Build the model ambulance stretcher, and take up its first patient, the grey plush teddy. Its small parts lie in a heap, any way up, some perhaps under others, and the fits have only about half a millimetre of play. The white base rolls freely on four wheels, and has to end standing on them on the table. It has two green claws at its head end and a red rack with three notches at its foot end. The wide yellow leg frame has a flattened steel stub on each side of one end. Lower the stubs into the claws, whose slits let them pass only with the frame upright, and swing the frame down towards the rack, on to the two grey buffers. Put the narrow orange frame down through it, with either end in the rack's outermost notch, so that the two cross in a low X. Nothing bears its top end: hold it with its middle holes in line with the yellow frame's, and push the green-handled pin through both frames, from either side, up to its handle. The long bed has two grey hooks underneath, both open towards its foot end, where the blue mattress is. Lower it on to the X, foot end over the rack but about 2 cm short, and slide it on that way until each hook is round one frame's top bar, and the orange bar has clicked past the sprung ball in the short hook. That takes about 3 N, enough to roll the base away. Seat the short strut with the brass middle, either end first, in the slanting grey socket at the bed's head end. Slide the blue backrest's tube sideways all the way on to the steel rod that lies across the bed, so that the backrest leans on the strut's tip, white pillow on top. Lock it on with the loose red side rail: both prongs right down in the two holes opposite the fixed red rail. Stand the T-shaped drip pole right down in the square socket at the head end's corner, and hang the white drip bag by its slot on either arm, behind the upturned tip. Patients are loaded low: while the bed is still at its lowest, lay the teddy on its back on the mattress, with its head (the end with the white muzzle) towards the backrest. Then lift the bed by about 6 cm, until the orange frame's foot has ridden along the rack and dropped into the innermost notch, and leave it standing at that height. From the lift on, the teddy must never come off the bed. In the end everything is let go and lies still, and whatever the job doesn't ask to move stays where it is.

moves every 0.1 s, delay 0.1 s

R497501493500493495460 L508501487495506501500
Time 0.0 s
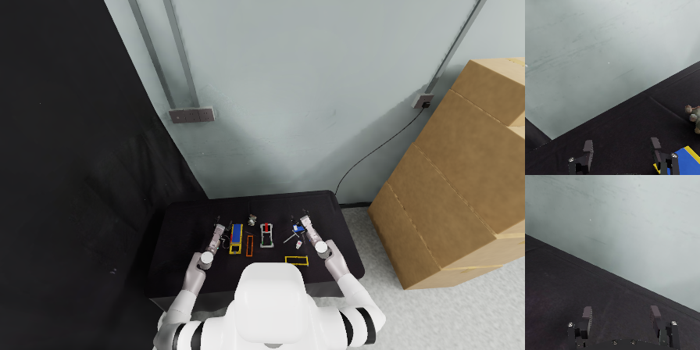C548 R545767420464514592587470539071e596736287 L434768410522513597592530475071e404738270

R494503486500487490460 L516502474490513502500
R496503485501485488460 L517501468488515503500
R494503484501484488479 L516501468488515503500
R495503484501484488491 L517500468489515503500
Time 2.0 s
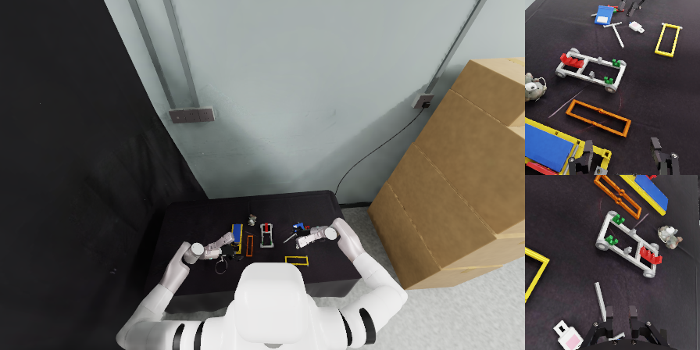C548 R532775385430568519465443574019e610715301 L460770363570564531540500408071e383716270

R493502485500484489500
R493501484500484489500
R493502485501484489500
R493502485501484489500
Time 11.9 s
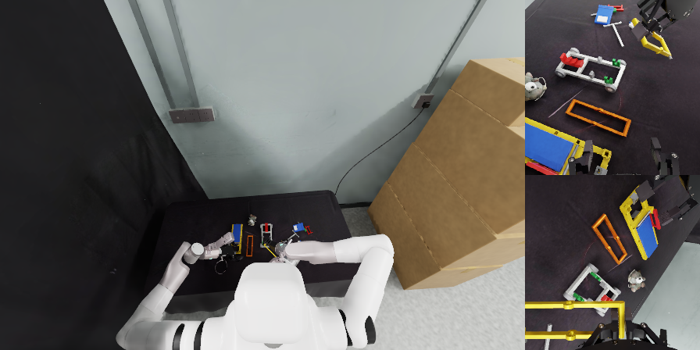C548 R497758371454567558441428537007e600686328 L460771363570564531540500408071e383716270

R506493507512510507494
R505493507512509507494
R503494506511509508494
R502494506511509509494
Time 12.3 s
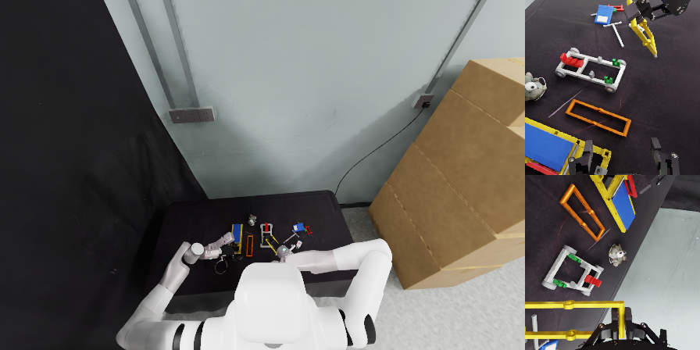C548 R500754376458550576455416530007e600694326 L460771363570564531540500408071e383716270

R500494506511510510494e495536490
R499494507511510510494e494540487
R496496506510509511494
R496496506509509512494
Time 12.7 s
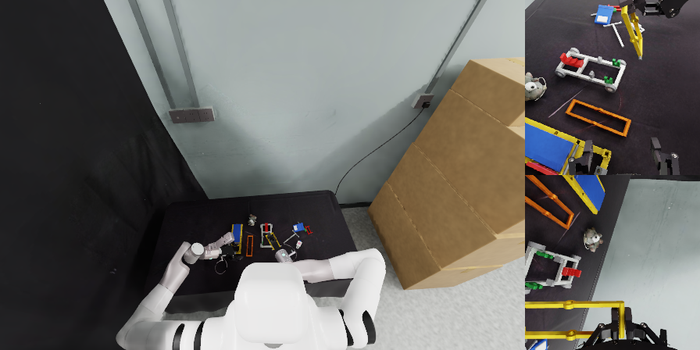C548 R499751379462532587469407520007e598706322 L460771363570564531540500408071e383716270

R496497506509510512494
R497498506508510512494
R496499506508510513494
R494498507510510512494
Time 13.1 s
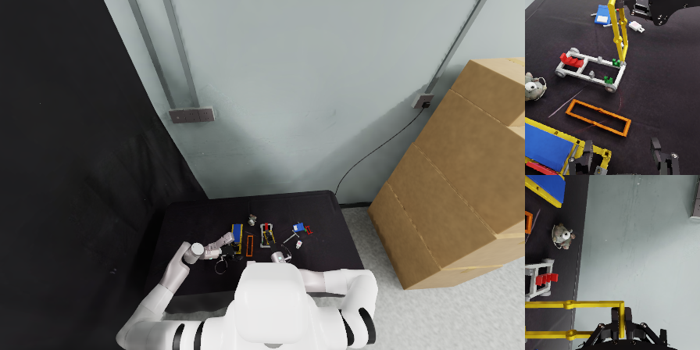C548 R497747382471511595487401508007e593725310 L460771363570564531540500408071e383716270

R496502503505506506494
R497507501e490516482
R498505502501501498494e492512484
R497510500500502498494
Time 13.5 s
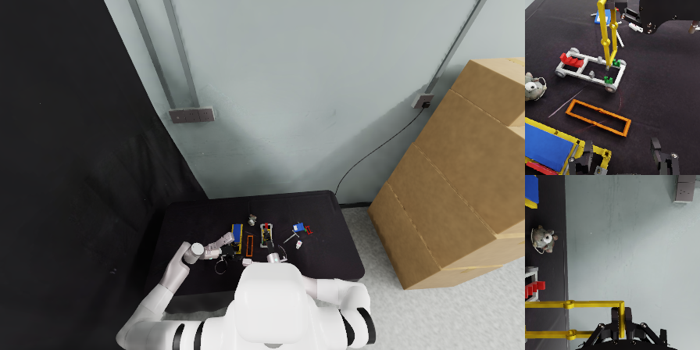C548 R496748383477502597494400501007e586735302 L460771363570564531540500408071e383716270

R496508501501502498494
R496506501
R496505500501500498494e493509488
R497503500e495508488
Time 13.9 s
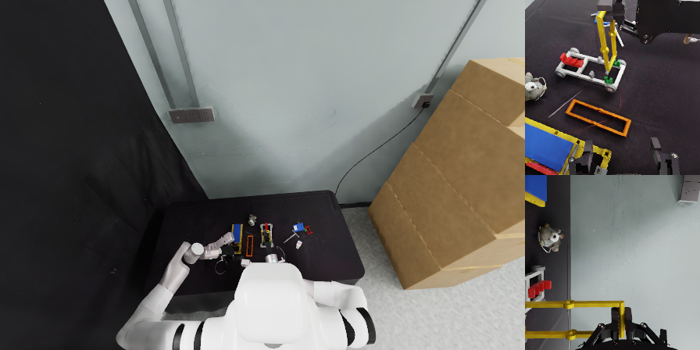C548 R494750383478501597491400499007e583738300 L460771363570564531540500408071e383716270

R501504500
hold
hold
hold
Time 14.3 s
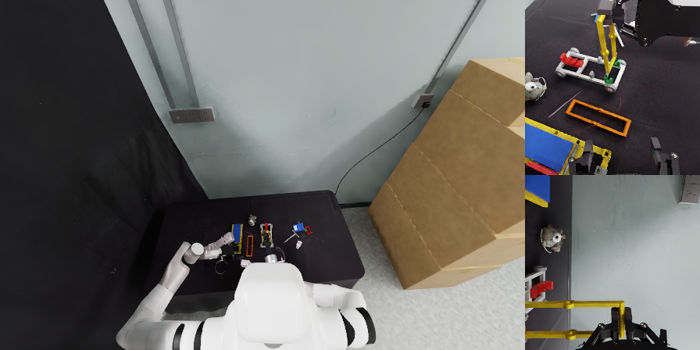C548 R494751383478502598491400500007e582740297 L460771363570564531540500408071e383716270

R499500499
R499502498
R499503498e496507485
R500503498e496509480
R502506499
R501506500
